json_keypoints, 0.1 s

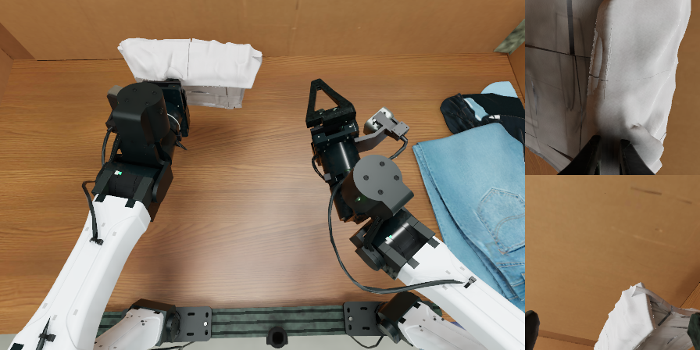R 347 -68 366, 98 21 1, 6 -23 -97, 88. L 429 190 312, 94 -1 -33, 33 -4 94, 9. Camera 59 34 801, 35 -1 -94, -3 -100 0
{"right": {"points": [229.9, -92.6, 363.9, 343.9, -55.1, 418.0, 350.6, -79.9, 313.1]}, "left": {"points": [316.0, 191.1, 351.7, 434.0, 189.2, 325.6, 424.5, 190.5, 298.3]}}

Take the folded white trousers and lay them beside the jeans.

{"right": {"points": [236.5, -69.4, 375.3, 350.7, -38.5, 432.9, 357.0, -50.8, 325.8]}, "left": {"points": [301.4, 156.0, 387.9, 420.4, 157.9, 369.6, 415.8, 158.0, 350.2]}}
